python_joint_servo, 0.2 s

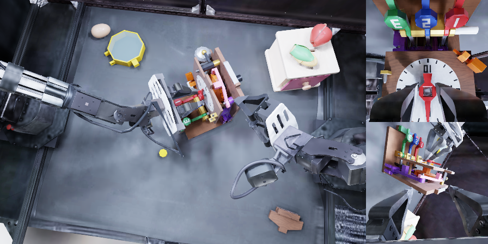R joints 21 -24 41 -55 54 -9, 27 -127 225, 48 62 -62, 32 53 78, 67. L joints -3 8 35 103 29 57, 78 -21 135, 44 -74 -51, 86 50 1, 22. Camera -128 -18 718, 23 4 -97, 13 -99 -1
right.servo_j([0.365, -0.417, 0.711, -0.964, 0.945, -0.155])
right.gripper.move(0.067)
left.servo_j([-0.049, 0.138, 0.610, 1.798, 0.501, 0.993])
left.gripper.move(0.022)

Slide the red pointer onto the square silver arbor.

left.servo_j([-0.046, 0.145, 0.606, 1.803, 0.504, 0.990])
left.gripper.move(0.012)
